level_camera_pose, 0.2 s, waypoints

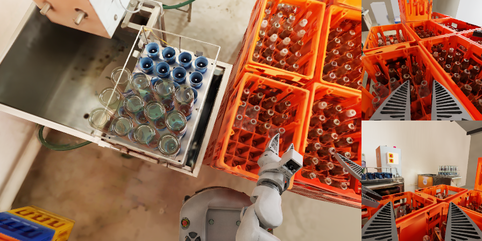R 579 693 83, -53 7 85, 85 0 53, 119. L 368 735 102, 52 58 63, 77 0 -64, 48. Base. Camera 1639, -1 97 24, 100 1 0
R645673271447507585585500553119 L592684276552558563577500436048 B500500500

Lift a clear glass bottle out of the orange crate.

L594689279552559562577500436050
